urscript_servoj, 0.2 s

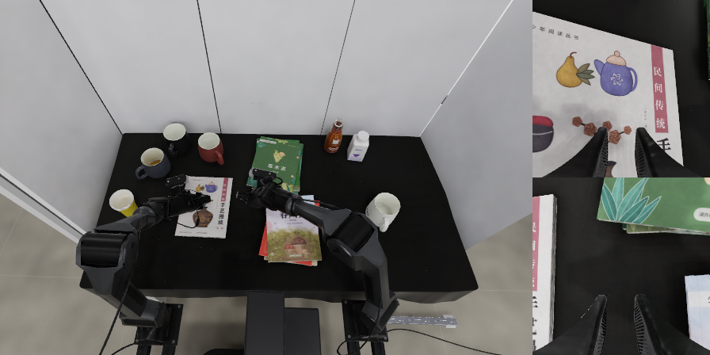R joints 46 117 -82 -13 32 62, 362 28 44, 41 26 -88, -6 -95 -31, 19. L joints -3 98 -42 -89 22 73, 367 198 39, 53 -42 -74, -7 -89 46, 19. Camera -117 3 970, 52 -2 -85, -2 -100 1
servoj([0.8070, 2.0393, -1.4306, -0.2326, 0.5571, 1.0817]) # right
rq_move(207) # right
servoj([-0.0533, 1.7030, -0.7244, -1.5458, 0.3877, 1.2740]) # left
rq_move(205) # left

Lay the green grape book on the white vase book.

servoj([0.7235, 1.9653, -1.3698, -0.2035, 0.5479, 1.0033]) # right
rq_move(209) # right
servoj([-0.1767, 1.7014, -0.8168, -1.4047, 0.2628, 1.0395]) # left
rq_move(207) # left
